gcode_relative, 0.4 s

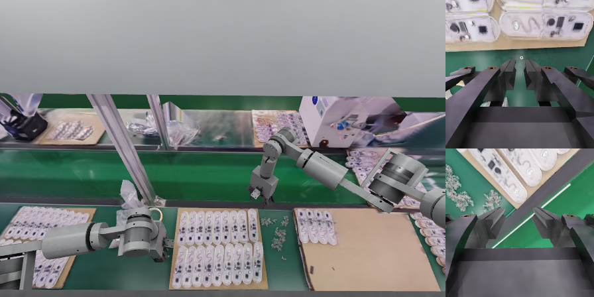R 541 -147 75, 0 1 -100, 69 72 1, 47. L 344 230 40, 1 2 -100, -100 1 -1, 14. Base. Camera 108 0 918, 66 1 -75, 0 -100 -1

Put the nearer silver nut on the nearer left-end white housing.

T1 G91 G1 X0.0 Y0.0 Z0.0 A0.0 B0.0 C0.0 S47.7
T2 G91 G1 X0.4 Y1.0 Z-7.3 A0.0 B0.0 C0.0 S13.9
